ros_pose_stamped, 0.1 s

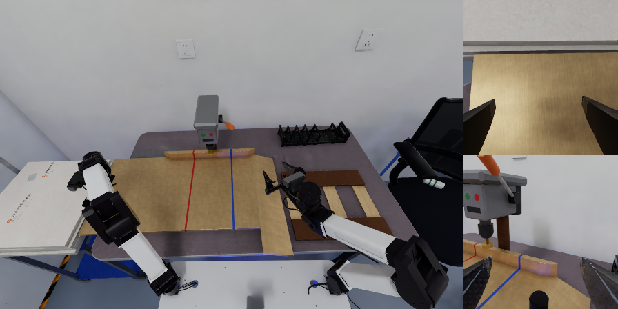R 351 -94 253, 89 46 2, 46 -89 1, 87. L 289 627 152, -5 50 -86, 100 5 -2, 87. Camera -119 55 863, 67 2 -75, 0 -100 -3
right_pose: {position: {x: 0.3505, y: -0.0940, z: 0.2526}, orientation: {x: -0.680, y: -0.169, z: -0.694, w: 0.166}}
right_gripper: {position: 0.0872}
left_pose: {position: {x: 0.2891, y: 0.6272, z: 0.1521}, orientation: {x: -0.667, y: -0.698, z: -0.170, w: 0.197}}
left_gripper: {position: 0.0872}

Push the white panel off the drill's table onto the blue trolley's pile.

finished: true
